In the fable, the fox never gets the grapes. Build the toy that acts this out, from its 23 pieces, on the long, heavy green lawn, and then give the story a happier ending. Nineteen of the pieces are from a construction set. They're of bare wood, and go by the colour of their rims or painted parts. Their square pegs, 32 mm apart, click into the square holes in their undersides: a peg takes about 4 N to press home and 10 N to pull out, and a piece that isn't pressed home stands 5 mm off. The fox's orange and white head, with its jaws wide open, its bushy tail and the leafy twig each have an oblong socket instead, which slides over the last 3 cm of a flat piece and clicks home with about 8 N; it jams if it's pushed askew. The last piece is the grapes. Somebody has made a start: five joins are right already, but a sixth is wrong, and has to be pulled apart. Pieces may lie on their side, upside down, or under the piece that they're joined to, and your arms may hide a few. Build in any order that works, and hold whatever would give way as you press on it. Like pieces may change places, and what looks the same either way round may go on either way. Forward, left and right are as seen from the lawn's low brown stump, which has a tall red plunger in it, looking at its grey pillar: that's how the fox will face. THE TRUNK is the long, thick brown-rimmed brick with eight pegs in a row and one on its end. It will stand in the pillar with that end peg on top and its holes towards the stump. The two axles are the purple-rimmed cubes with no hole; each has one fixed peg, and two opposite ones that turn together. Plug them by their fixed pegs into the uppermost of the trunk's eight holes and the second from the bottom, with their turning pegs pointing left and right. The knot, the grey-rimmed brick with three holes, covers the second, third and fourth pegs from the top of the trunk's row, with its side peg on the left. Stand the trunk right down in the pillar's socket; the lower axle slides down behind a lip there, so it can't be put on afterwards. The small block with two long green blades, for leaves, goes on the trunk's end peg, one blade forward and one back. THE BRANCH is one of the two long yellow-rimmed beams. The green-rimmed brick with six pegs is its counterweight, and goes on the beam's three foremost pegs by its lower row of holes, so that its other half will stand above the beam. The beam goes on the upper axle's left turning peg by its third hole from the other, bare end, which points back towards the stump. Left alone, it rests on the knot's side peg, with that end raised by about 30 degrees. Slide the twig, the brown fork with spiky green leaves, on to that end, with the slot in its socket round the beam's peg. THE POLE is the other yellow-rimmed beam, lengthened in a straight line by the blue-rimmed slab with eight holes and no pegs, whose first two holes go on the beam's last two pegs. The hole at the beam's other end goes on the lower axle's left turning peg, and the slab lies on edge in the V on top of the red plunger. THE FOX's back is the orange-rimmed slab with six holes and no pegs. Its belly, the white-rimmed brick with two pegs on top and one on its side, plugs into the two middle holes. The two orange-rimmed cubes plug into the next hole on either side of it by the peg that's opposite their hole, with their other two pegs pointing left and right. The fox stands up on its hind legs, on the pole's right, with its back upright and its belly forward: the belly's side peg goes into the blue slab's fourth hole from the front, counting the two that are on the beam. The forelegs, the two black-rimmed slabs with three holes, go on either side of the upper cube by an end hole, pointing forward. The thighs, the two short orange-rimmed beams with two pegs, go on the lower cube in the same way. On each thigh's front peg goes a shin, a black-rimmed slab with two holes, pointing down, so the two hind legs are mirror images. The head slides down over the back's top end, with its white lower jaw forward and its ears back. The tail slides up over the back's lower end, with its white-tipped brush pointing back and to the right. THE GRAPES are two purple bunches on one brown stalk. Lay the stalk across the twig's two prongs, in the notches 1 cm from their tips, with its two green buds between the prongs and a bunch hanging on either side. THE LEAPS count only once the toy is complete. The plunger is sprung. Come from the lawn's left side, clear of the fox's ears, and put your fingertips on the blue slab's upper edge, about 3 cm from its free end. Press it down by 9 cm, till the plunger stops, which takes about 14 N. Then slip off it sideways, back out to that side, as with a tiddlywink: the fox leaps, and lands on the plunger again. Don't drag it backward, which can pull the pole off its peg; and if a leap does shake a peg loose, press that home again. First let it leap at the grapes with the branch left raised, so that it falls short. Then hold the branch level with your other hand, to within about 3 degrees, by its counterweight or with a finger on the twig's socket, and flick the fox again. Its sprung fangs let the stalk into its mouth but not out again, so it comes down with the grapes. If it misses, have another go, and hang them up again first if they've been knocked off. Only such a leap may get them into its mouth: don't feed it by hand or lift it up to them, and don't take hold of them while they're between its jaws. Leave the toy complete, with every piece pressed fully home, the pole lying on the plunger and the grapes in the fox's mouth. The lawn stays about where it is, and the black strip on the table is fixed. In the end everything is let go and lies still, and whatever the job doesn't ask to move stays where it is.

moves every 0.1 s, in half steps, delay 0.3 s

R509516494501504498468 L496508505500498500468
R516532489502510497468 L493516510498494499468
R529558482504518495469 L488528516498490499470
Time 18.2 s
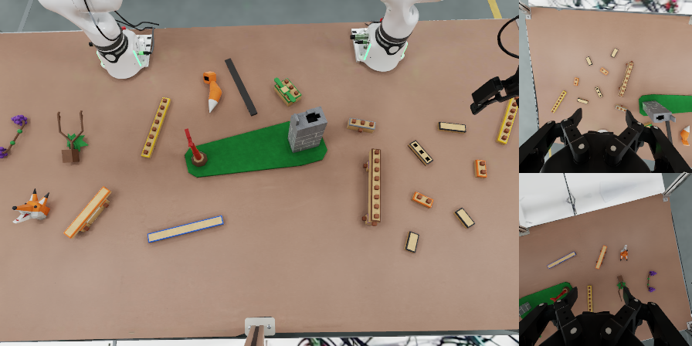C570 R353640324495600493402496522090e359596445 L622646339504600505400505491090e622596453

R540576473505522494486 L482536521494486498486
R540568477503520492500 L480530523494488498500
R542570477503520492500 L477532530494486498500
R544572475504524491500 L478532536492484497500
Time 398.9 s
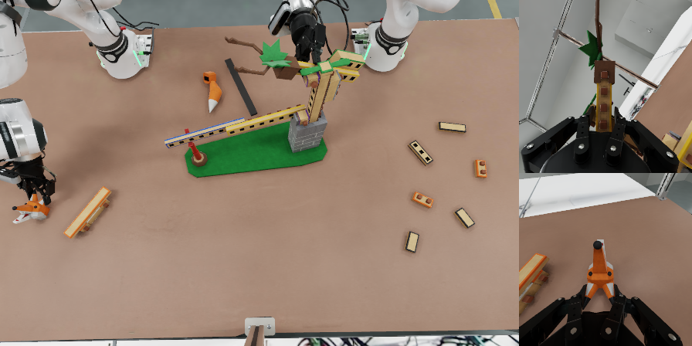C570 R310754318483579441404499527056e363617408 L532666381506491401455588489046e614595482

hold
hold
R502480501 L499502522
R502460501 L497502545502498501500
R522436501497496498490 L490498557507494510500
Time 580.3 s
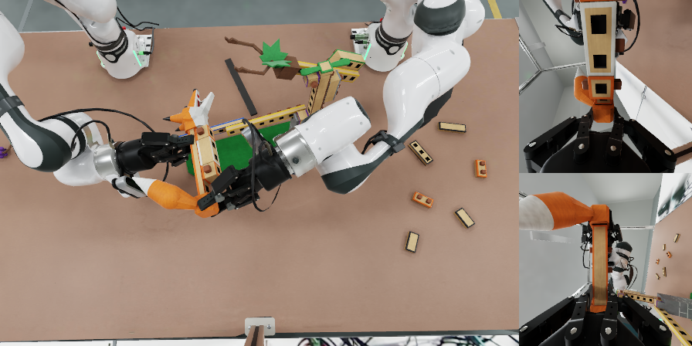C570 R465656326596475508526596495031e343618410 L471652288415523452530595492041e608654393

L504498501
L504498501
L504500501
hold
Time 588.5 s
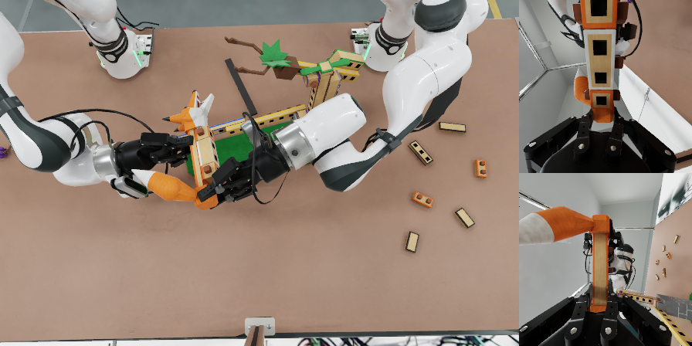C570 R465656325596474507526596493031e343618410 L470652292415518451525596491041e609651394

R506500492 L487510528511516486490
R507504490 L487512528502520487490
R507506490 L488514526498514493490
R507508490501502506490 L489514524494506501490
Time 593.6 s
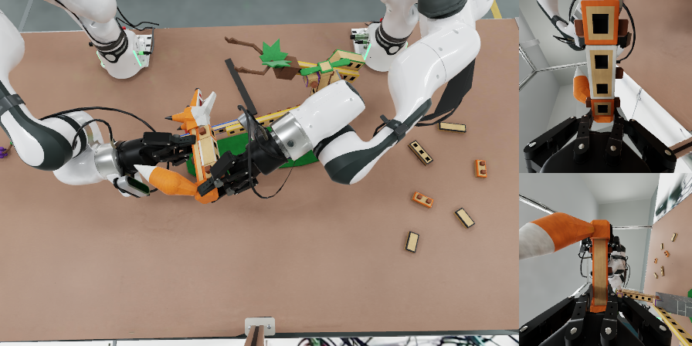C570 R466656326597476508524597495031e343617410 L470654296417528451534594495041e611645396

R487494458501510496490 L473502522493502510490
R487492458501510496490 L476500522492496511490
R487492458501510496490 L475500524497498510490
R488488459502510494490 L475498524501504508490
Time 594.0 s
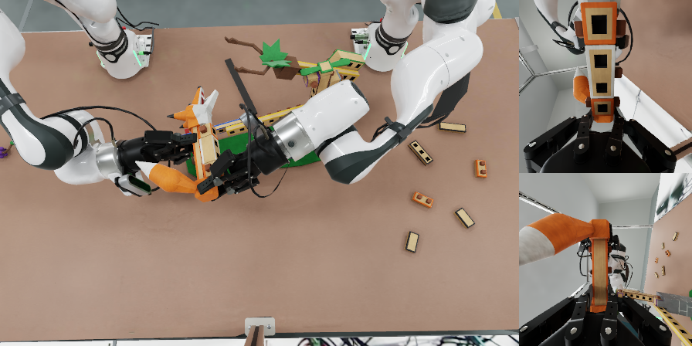C570 R467656327597476508524597495031e343617410 L470654296416529454536593493041e612647395

R488486466500508493490 L481494518502506507490
R489488472500506493490 L485492514501504508490
R490490477499506494490 L487492508501504508490
R490490483499504494490 L490490503500502510490
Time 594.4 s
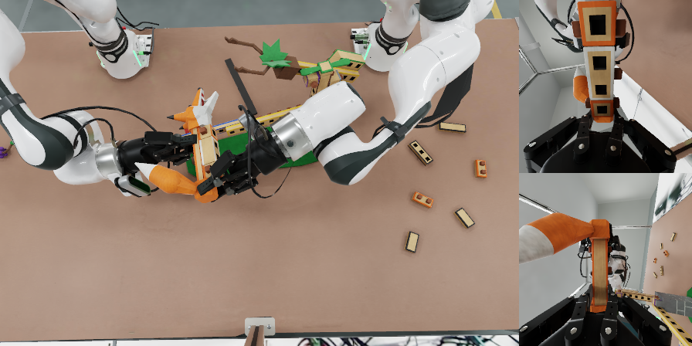C570 R466657326597477508523597495031e343617410 L470654296417526451534594493041e611646396

R491490488499502494490 L494490498500502510490
R492492491499502494490 L498488493498500509490
R492492491499502494490 L498488493498500509490
R492492491499502494490 L498488493498500509490
R492492491499502494490 L498488493498500509490
R492492491499502494490 L498488493498500509490
R492492491499502494490 L498488493498500509490
R492494491 L498490493498500509490
R492494491 L498492493500500507490
R493496492 L498492493
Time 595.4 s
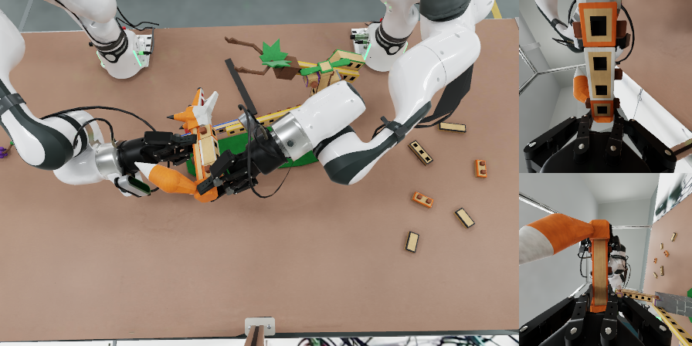C570 R466656326597477508524597495032e343617410 L470654296417526451533594493041e611646395

R494496491 L498492493
R496496492 L499492492
R496496492 L500492493
R496496492 L500492493
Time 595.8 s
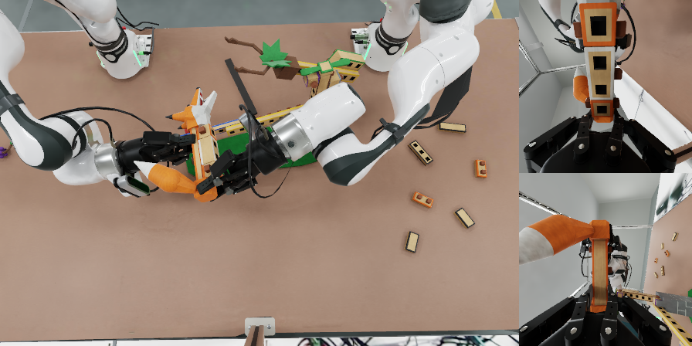C570 R466656326597476508524597495031e343617410 L470654296416525452532595493041e611647395

R496496492 L499494494
R496496492 L499494494
R496498492 L499494494
R498498493 L499496494
R498500493 L499496494
R499500494 L501498496
R498502496 L501498496
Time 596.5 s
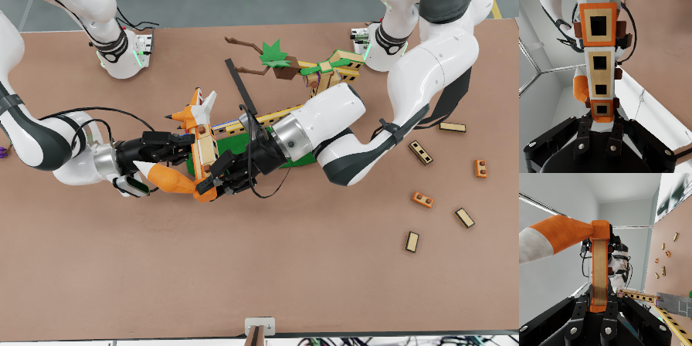C570 R466656326597475508525597495031e343617410 L470653296416524452531595493041e611647395

hold
hold
hold
L501498498500500500515
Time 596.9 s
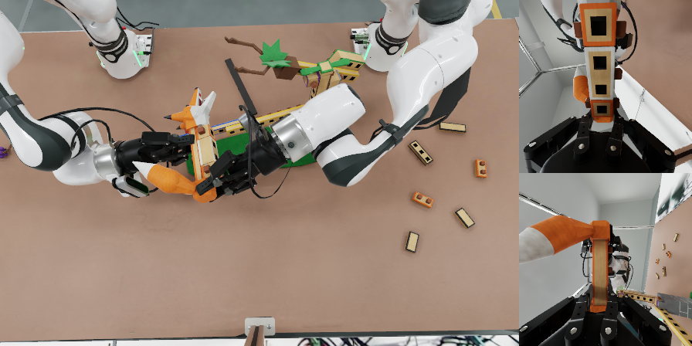C570 R465655326597475507525597495031e343617410 L469653296416523452530595493041e611648395

L501498498500500500515
L501500498500500500515
L500502500500500500508
R506500502 L498506503
R509498504 L495506506
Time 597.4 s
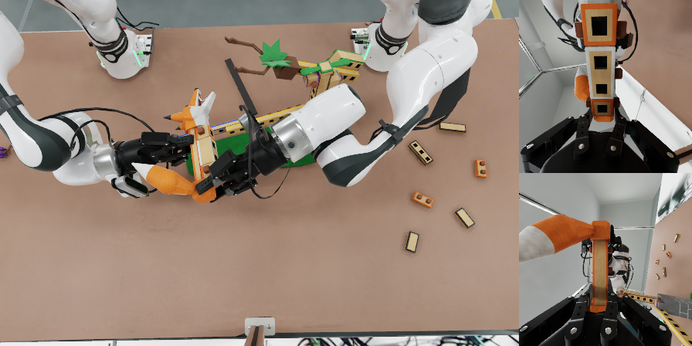C570 R465655325596475507526596495031e343617410 L469653296416523451530595493047e611648395

R509498504 L495508506
R509498504 L495506506
R509498504 L495506506
R509498504 L495506506
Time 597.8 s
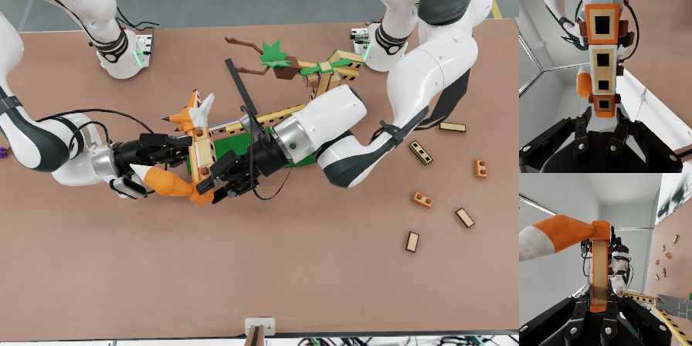C570 R464656325596475507526596494031e343617410 L470652295416522451529595493055e611648395

R508500503 L495506506
R504502501 L508504513
L517500520
R500504497 L531498528
R500504497 L542498534
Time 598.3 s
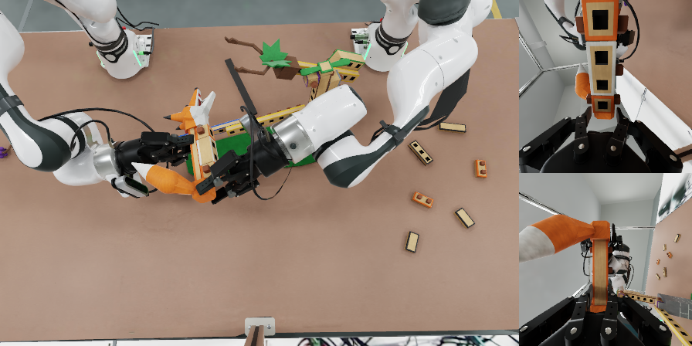C570 R465655326596474507526596494031e343617410 L470652295416522451529595493055e611648395

R500502497 L547500537502502494500
L544504538503502492500
L539506539506500492500
L533508537506500492500
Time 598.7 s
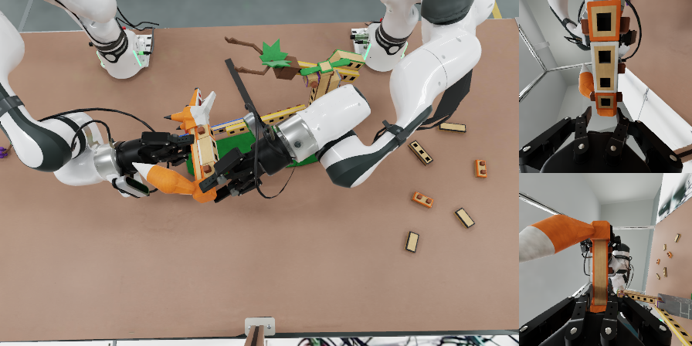C570 R465655326596474507526596495031e343618410 L472650295415519451527596491055e613647395

L528510536506500492500
L528512533505500494500
L529512532505500494500
L527514530505500494500
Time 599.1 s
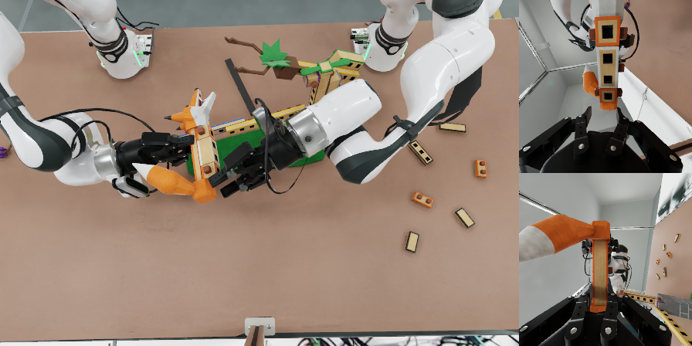C570 R465656325596474507526596495031e343618410 L477649298415520451527596491055e618644396

L522514527505500494500
L518514523505500494500
L514514521505498494500
L513516520505498494500
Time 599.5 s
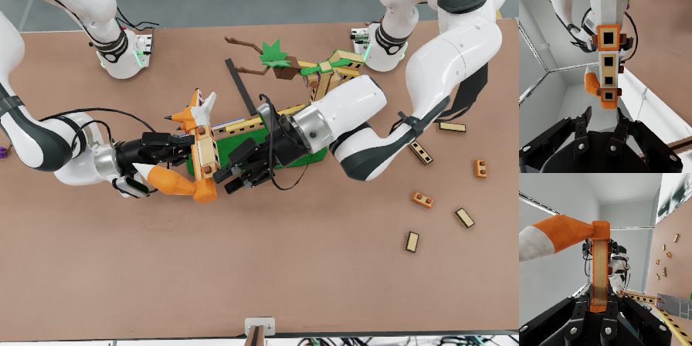C570 R466656325596475507526596495031e343618410 L479648299415520452527596491055e620642397

L513516520505498494500
L514516515503498492500
L515518514503498492500
L515518514503498492500
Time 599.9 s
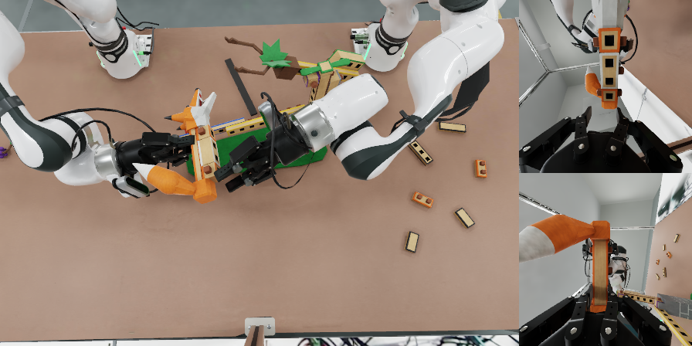C570 R466656325596475507526596495031e343618410 L479648300415520452527596491055e621641397

L515518514503498492500
L515518514503498492500
L515518514503498492500
L514516511505498494500
L514510508504498495500
L508506506
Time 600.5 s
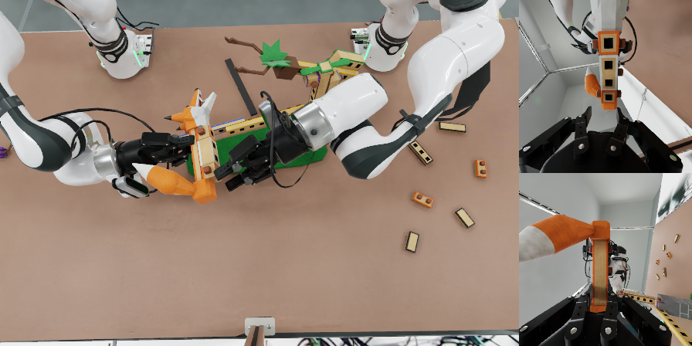C570 R465655325596474507526596494031e343618410 L479648301415520452528596491055e621641397

L503504502
L499504502
hold
hold
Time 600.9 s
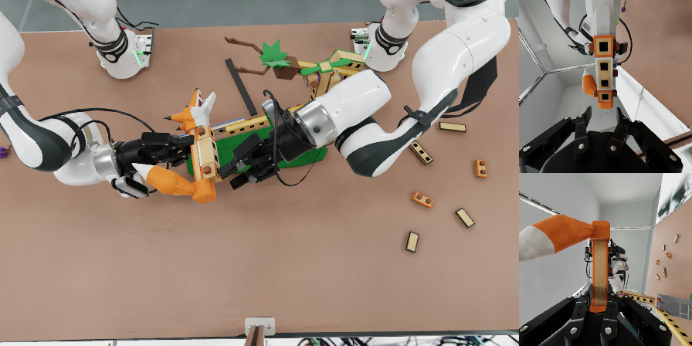C570 R465655325596474507526596494031e343618410 L481649302415523452530595491055e623638398

hold
hold
hold
hold
hold
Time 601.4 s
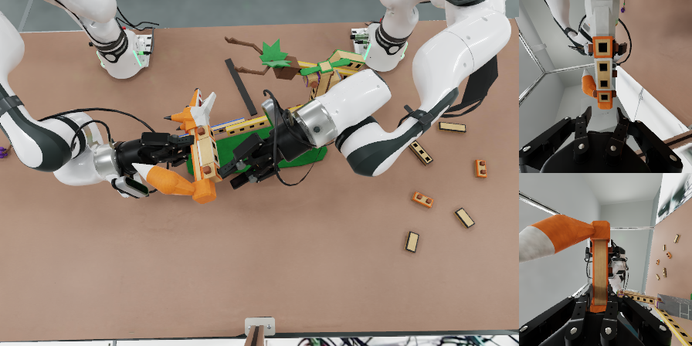C570 R465655325596474507526596494031e343618410 L481650302415523452530595492055e623638398

hold
L512508504501500496500
L524516508502498491500
L547530517502498484500
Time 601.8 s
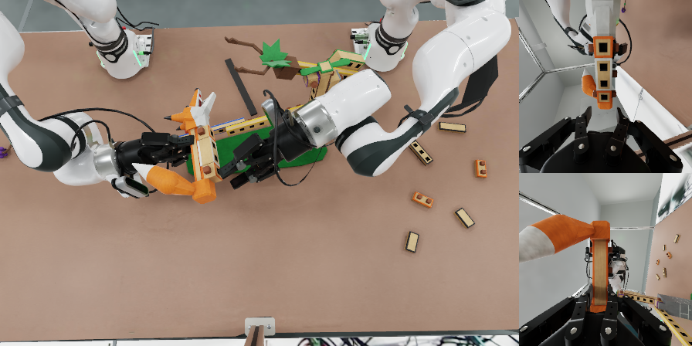C570 R465655325596474507526596494031e343618410 L481650302415523452530595492055e623638399

L568540523501498478500
L586546529502498474500
L592548534502498471500
L586544539503498472500
L581542543503500472500
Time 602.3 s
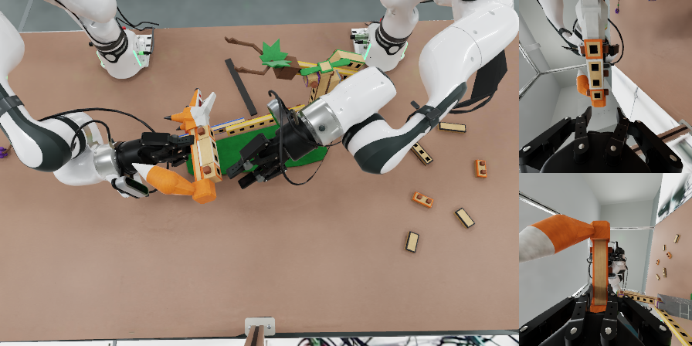C570 R465655325596474507526596494031e343618410 L487654303417528451536593493055e627635401

L579540544504500475500
L579538544502500474500
L582538544502500474500e559460551
L583536542500500473500
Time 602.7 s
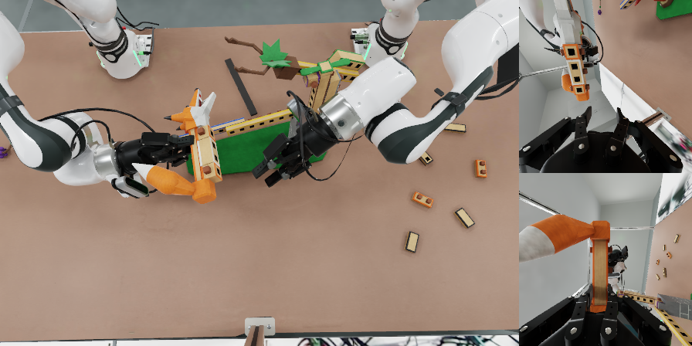C570 R465655325596474507526596494031e343618410 L500662307423540450548587495055e637629406

L583534542500502473500
L558518533500504480500
L556516532500504480500
L559516531502504481500
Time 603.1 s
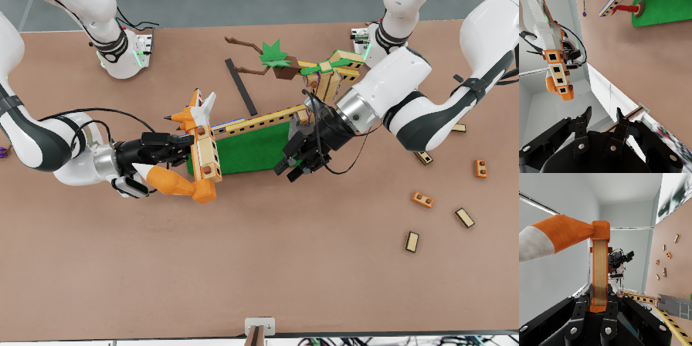C570 R465655325596474507526596494031e343618410 L513669311430551450559581499055e645624412

L568520536502502477500
L551508528500504483500
L556508529502504484500
L559510531503502482500
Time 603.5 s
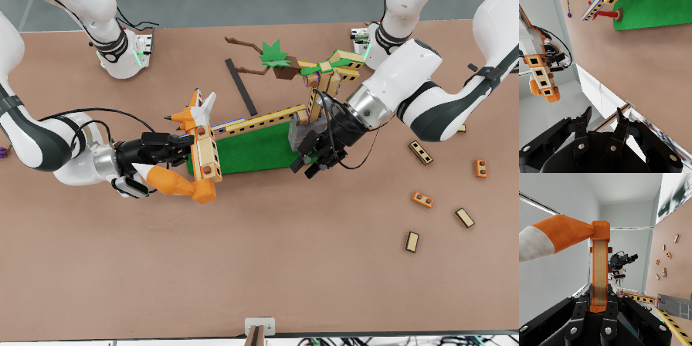C570 R465655325596474507526596494031e343618410 L523675315437559450568574501055e652621418

L567514535504502481500
L550504530502504484500
L553504529502504484500
L557508530505504484500
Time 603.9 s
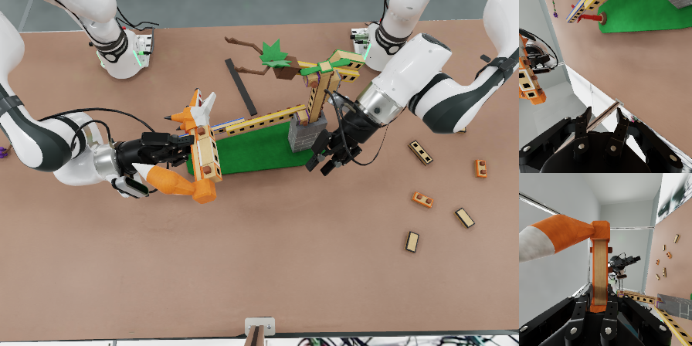C570 R465655325596475507526596494031e343618410 L534681318443566451574567504055e657620423

L565512533506502482500
L547500527504504485500
L548500529505504486500
L553504529506504485500
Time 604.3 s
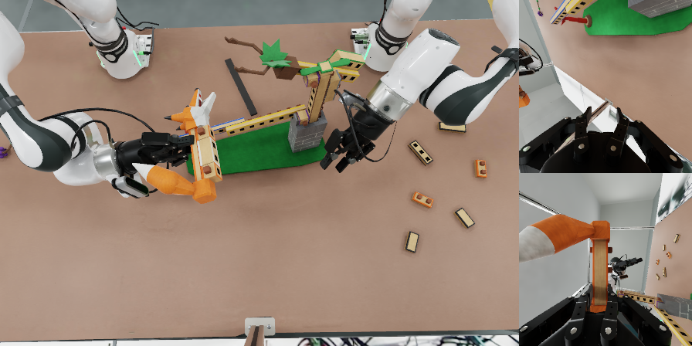C570 R465655325596475507526596494031e343618410 L544686322451573452580559508055e661618428

L563508532508504483500
L545498526504504488500
L547498527504504488500
L548502529507504488500
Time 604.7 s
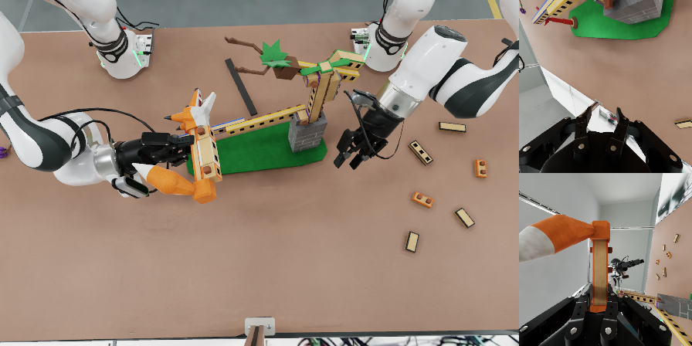C570 R465656325596475507526596495031e343618410 L555692326459579454585551512055e665617434

L558508533508504486500
L539498524506506489500
L541500525506506492500
L544504528507506490500
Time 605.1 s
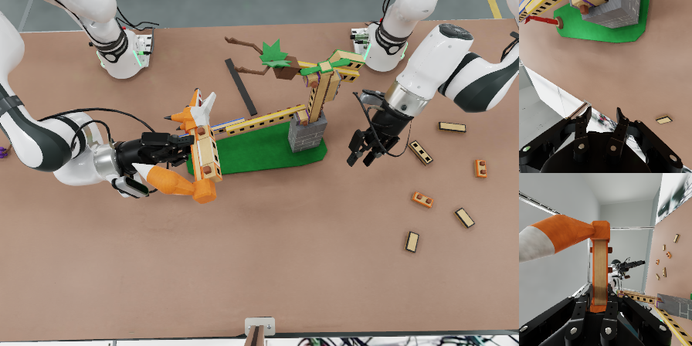C570 R465656325596475507526596495031e343618410 L565697329467584456588544517055e668616439

L553512532510504487500
L535500526506506492500
L537500527508506493500
L541504528509504492500
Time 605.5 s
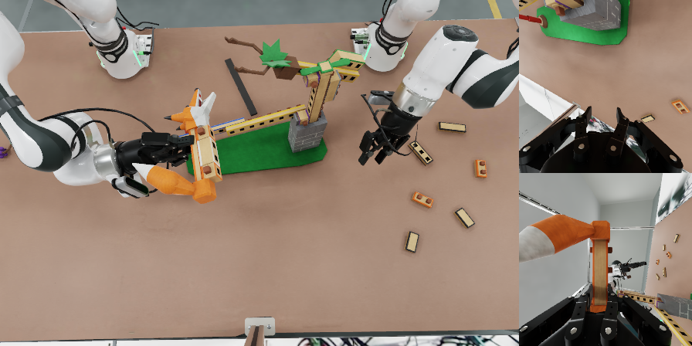C570 R465656325596475507526596495031e343618410 L575702333474588459591536521055e670616443

L552510531512504491500
L532498524509506494500
L535500523508506496500
L538504526509504494500
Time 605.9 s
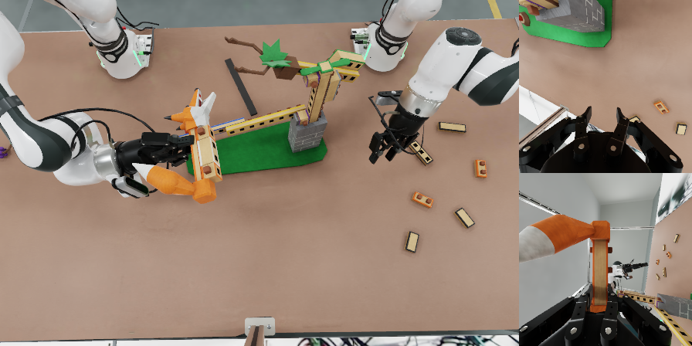C570 R465656325596475507526596495031e343618410 L585708337482591463592529525055e672616447

L547510530512504494500
L530500523508506496500
L533502522510506497500
L539506524510504497500
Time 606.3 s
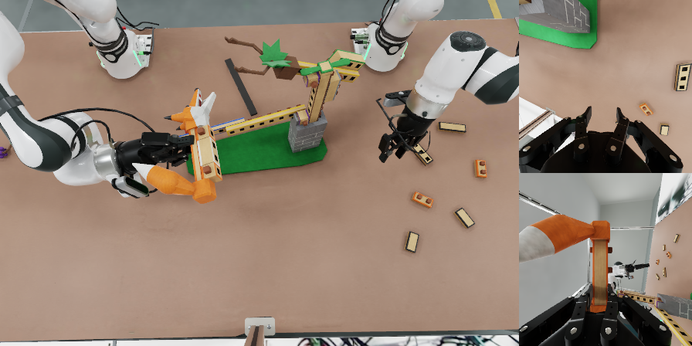C570 R465656325596475507526596495031e343618410 L595714340488594468593522530055e673615450

L548514526512504497500
L531506518508506499500
L534508518510504500500
L539512521510504500500
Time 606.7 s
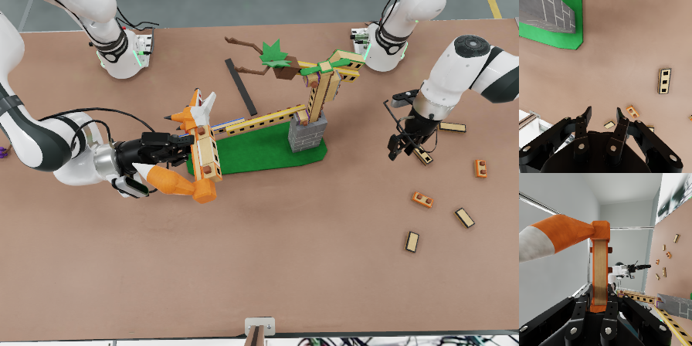C570 R465655325596475507526596494031e343617410 L604718345494596473593515535055e674615453

L549518524513502500500e514508518
L532510517509506502500
L534512515510504503500
L535516516510504503500
